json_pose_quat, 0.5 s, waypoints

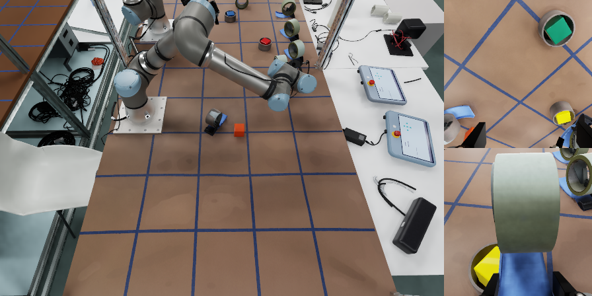R 748 -224 103, -8 76 -65, 99 13 3, 54. L 374 -82 300, 34 -24 -91, 73 68 9, 88. Camera 430 -1154 989, -1 50 -86, 100 0 -1
{"right": {"position": [0.748, -0.224, 0.103], "rotation": [0.305, -0.593, -0.687, -0.288], "gripper": 0.054}, "left": {"position": [0.374, -0.082, 0.300], "rotation": [0.207, 0.398, 0.893, -0.041], "gripper": 0.088}}

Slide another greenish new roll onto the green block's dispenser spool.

{"right": {"position": [0.862, -0.288, 0.051], "rotation": [0.299, -0.677, -0.578, -0.343], "gripper": 0.014}, "left": {"position": [0.374, -0.082, 0.299]}}
